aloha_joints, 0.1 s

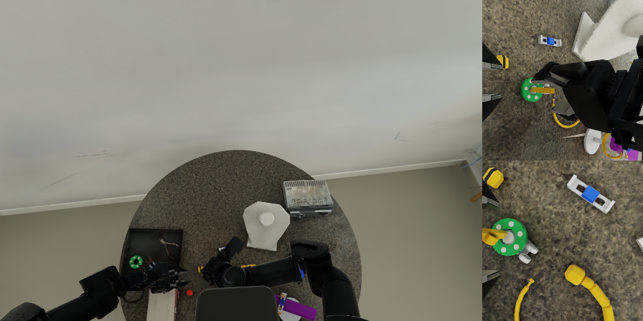R joints -50 -12 103 -96 -149 -44 -72, 280 56 59, -1 0 -100, -65 -76 1, 65. L joints -24 72 -77 -105 30 -8 -24, 277 181 100, 15 -77 -62, -98 -18 -1, 25. Camera 48 -6 1388, 48 -3 -88, -4 -100 1
[-0.415, 1.253, -1.346, -1.826, 0.520, -0.133, -0.424, 0.24, -0.866, -0.202, 1.802, -1.676, -2.601, -0.765, -1.255, 0.61]

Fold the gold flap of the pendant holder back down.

[-0.426, 1.194, -1.349, -1.875, 0.515, -0.038, -0.381, 0.23, -0.904, -0.239, 1.801, -1.754, -2.593, -0.760, -1.283, 0.62]
